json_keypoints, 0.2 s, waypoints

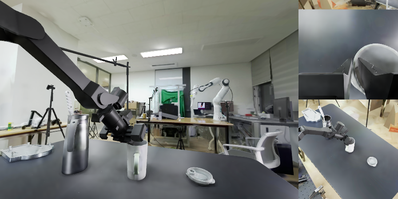R 515 -7 124, 73 -2 -68, 2 -100 6, 8. Camera 108 -278 263, 91 41 8, 41 -91 1
{"arm": {"points": [427.1, -4.5, 205.3, 514.7, 6.5, 122.9, 515.4, -21.4, 124.6]}}

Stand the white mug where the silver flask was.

{"arm": {"points": [426.6, -4.1, 222.2, 516.0, 3.0, 141.9, 516.5, -17.0, 143.2]}}
